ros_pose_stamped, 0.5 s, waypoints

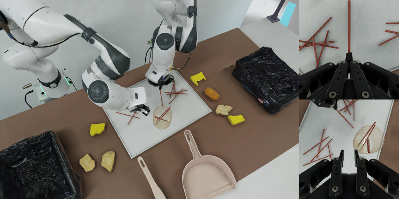R 494 -49 152, -13 49 -86, 93 37 7, 27. L 385 98 75, -8 3 -100, -35 -94 0, 2. Camera 906 -237 961, -46 24 -85, 46 89 0
right_pose: {position: {x: 0.4936, y: -0.0486, z: 0.1518}, orientation: {x: -0.534, y: -0.804, z: -0.175, w: 0.197}}
right_gripper: {position: 0.0269}
left_pose: {position: {x: 0.3849, y: 0.0984, z: 0.0746}, orientation: {x: -0.984, y: 0.175, z: 0.043, w: 0.009}}
left_gripper: {position: 0.0018}

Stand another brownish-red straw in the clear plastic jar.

right_pose: {position: {x: 0.4689, y: -0.1067, z: 0.0888}, orientation: {x: -0.466, y: -0.866, z: -0.086, w: 0.158}}
right_gripper: {position: 0.0265}
left_pose: {position: {x: 0.4082, y: 0.0740, z: 0.1846}, orientation: {x: -0.969, y: -0.180, z: 0.079, w: -0.152}}
left_gripper: {position: 0.0000}
